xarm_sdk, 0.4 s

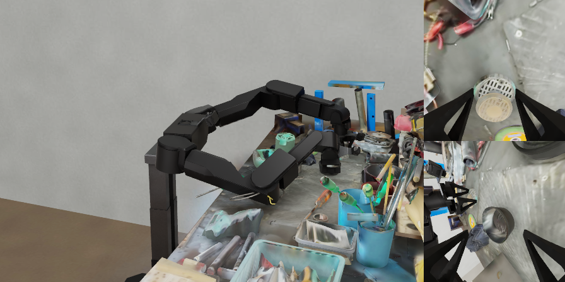R 675 23 64, 10 72 -69, 9 -69 -71, 98. L 717 237 13, 11 -6 -99, -50 -87 0, 73. Base. Camera 643 -1827 800, -22 91 -34, 97 23 0
right.set_servo_cartesian([675.5, 22.6, 64.0, -133.9, -7.4, -0.6])
right.set_gripper_position(836)
left.set_servo_cartesian([717.1, 237.5, 12.8, 179.9, -7.3, -29.7])
left.set_gripper_position(624)
base.move(0.0, 0.0, 0.0)

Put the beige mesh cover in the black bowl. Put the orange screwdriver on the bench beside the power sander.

right.set_servo_cartesian([674.8, 16.4, 74.5, -134.0, -7.6, -0.5])
right.set_gripper_position(847)
left.set_servo_cartesian([717.0, 237.2, 11.2, 180.0, -7.3, -30.0])
left.set_gripper_position(751)
